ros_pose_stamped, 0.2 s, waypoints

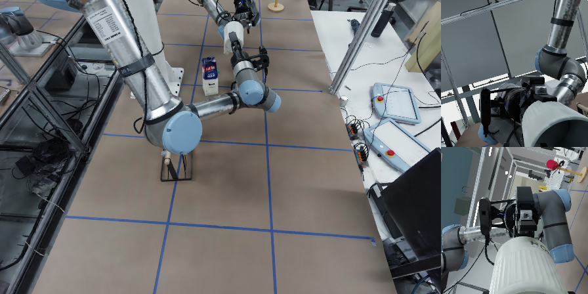R 415 -166 371, -23 97 2, 28 8 -96, 78. L 453 -102 385, 1 -99 -11, -96 2 -27, 34. Camera 413 -1071 916, -3 57 -82, 100 6 0
right_pose: {position: {x: 0.4155, y: -0.1662, z: 0.3715}, orientation: {x: -0.677, y: -0.180, z: -0.022, w: 0.713}}
right_gripper: {position: 0.0776}
left_pose: {position: {x: 0.4534, y: -0.1021, z: 0.3848}, orientation: {x: 0.450, y: -0.592, z: 0.536, w: 0.401}}
left_gripper: {position: 0.0345}

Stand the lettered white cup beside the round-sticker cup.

right_gripper: {position: 0.0376}
left_pose: {position: {x: 0.4519, y: -0.1085, z: 0.3847}, orientation: {x: 0.451, y: -0.590, z: 0.537, w: 0.400}}
left_gripper: {position: 0.0000}
